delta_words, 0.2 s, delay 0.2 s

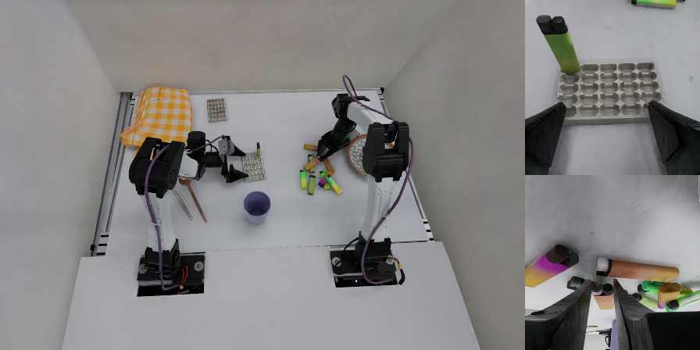R 244 897 557, -15 98 -10, 60 1 -80, 22. L -55 890 515, 97 18 15, 15 0 -99, 90. Camera 917, 1 88 47, 100 -2 0

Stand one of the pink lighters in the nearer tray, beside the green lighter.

R up 49 tipnear 1 close 13 L left 1 down 10 near 4 tipnear 1 ccw 1 tipleft 1 close 1
